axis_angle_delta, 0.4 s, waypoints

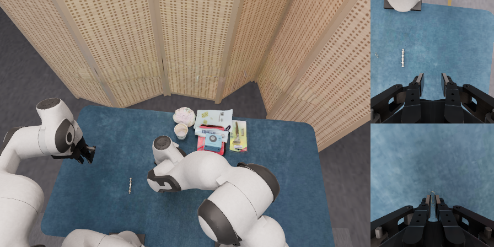R 359 85 48, -8 1 -100, -37 -93 2, 7. L 329 413 273, -26 -3 -96, -8 100 -1, 29. Camera 71 -30 1185, 44 3 -90, 6 -100 0

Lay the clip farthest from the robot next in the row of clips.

right position: -7.5 -17.0 1.1; rotation: 0.17 0.34 0.92 13.8; gripper: 0.0
left position: 0.0 0.0 0.0
